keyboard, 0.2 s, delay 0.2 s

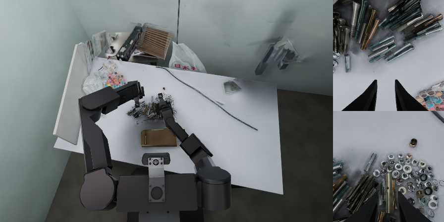R -57 1088 539, -24 67 70, 95 1 31, 27. L -209 1055 569, -2 100 8, -99 0 -16, 25. Camera 1144, -2 91 41, 100 2 0

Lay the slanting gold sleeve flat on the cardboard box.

R> a1 f2 w3 x1 L> x1
